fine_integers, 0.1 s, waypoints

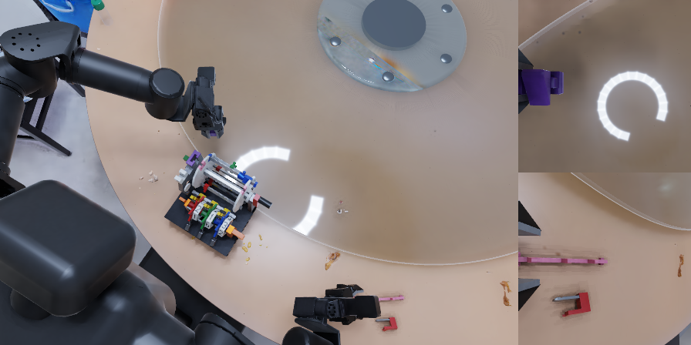R 245 -496 60, 40 -59 -70, -81 -58 2, 43. L 442 114 115, 0 0 -100, 55 -84 0, 22. Camera 162 -221 1010, 26 16 -95, 52 -85 0
24517,-49604,5958,23179,-11816,9504,4329,44247,11432,11497,-30089,-8953,29,2195

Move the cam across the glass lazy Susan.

24524,-49596,5960,23288,-11825,9565,4440,47034,7302,10358,-28379,-13261,120,0
